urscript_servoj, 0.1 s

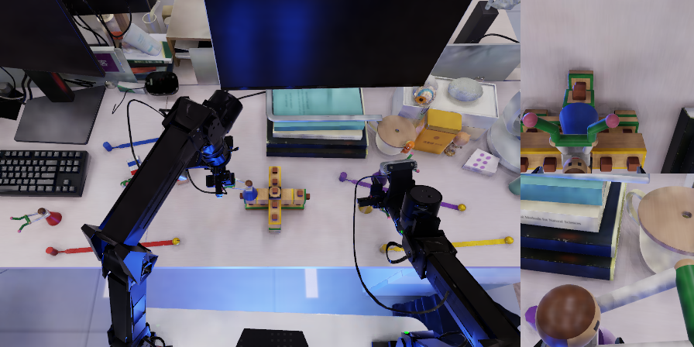R joints 4 75 34 13 -5 -3, 390 -260 130, 86 14 -50, 16 -99 1, 32. L joints -26 118 125 -89 1 -122, 371 113 196, 8 -9 -99, 99 10 8, 45. Camera 13 3 945, 43 4 -90, 4 -100 -3
servoj([0.0624, 1.3143, 0.5949, 0.2335, -0.0788, -0.0442]) # right
rq_move(163) # right
servoj([-0.4593, 2.0511, 2.1903, -1.5463, 0.0174, -2.1335]) # left
rq_move(125) # left

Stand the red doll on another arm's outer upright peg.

servoj([0.3625, 1.2609, 0.5611, 0.1722, 0.2469, 0.1420]) # right
rq_move(198) # right
servoj([-0.3154, 1.9434, 2.1181, -1.5494, -0.0470, -2.0848]) # left
rq_move(121) # left
